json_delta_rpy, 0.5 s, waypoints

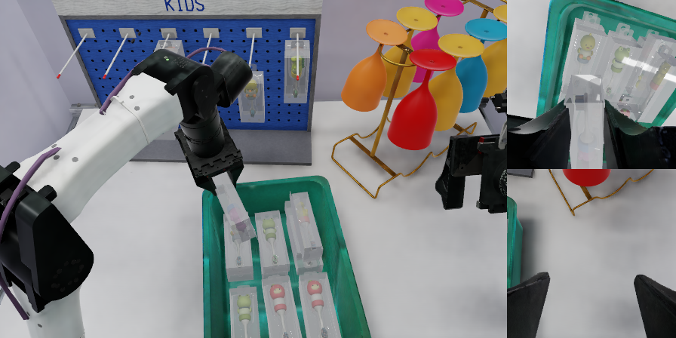R 257 -297 274, 84 8 -53, 9 -100 0, 81. L 316 85 200, 27 -1 -96, 39 -91 11, 30. Camera -122 -4 751, 65 5 -76, 2 -100 -4

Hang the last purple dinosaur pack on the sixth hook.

{"right": {"position": {"x": 0.1, "y": 0.1, "z": -0.2}, "grip": 0.91}, "left": {"position": {"x": -13.7, "y": 3.5, "z": 27.3}, "rotation": {"roll": -15.3, "pitch": 10.9, "yaw": 19.8}, "grip": 0.18}}
